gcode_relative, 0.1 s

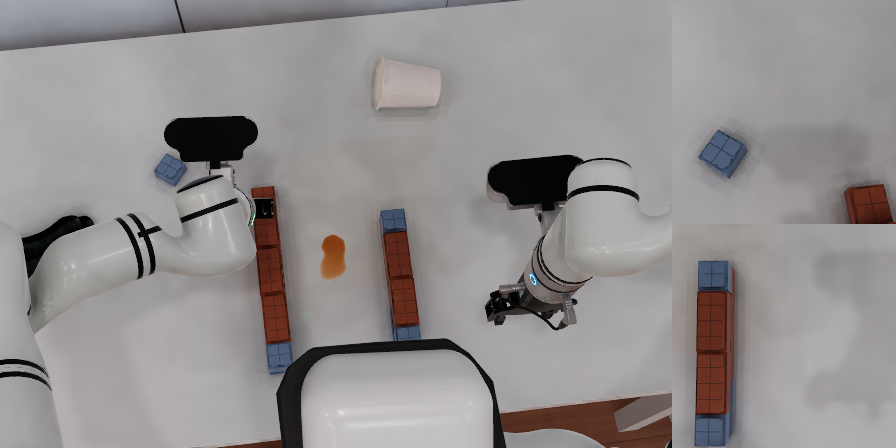R 231 -207 153, 0 0 -100, 1 -100 0, 46. L 432 107 77, 40 -3 -92, -10 -99 -1, 47. Camera -11 40 1162, 35 -5 -94, -13 -99 0

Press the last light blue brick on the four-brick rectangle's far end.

T1 G91 G1 X0.0 Y0.0 Z0.0 A0.0 B0.0 C0.0 S46.7
T2 G91 G1 X5.6 Y8.2 Z-2.2 A0.2 B-0.7 C-1.9 S47.1
